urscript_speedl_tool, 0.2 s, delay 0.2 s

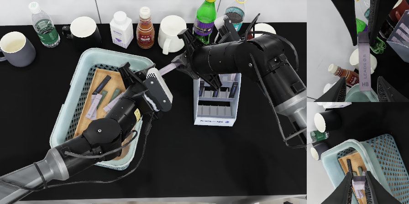R 68 574 352, -51 76 40, 55 64 -53, 13. L 12 599 334, 42 38 82, 52 64 -56, 36. Camera 856, 1 91 41, 100 -1 0

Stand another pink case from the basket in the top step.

speedl(in_tool([0.196, 0.174, 0.046, -0.51, 0.48, -0.99]), a=5) # right
rq_move(235) # right
speedl(in_tool([-0.227, -0.070, -0.146, -0.24, -0.77, -0.88]), a=5) # left
rq_move(162) # left
